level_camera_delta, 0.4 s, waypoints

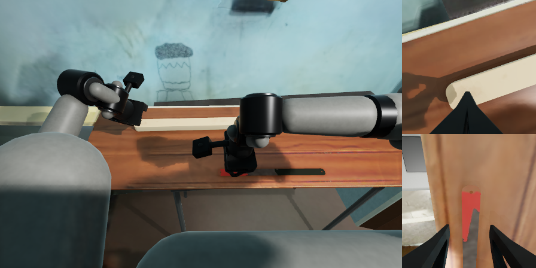R 85 439 307, -2 99 11, 0 -11 99, 42. L -195 406 467, 14 82 56, 95 4 -30, 0. Base. Camera 485, 0 71 70, 100 1 0

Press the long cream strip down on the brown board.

R499505502500500500499 L501505504500500501500 B500500500
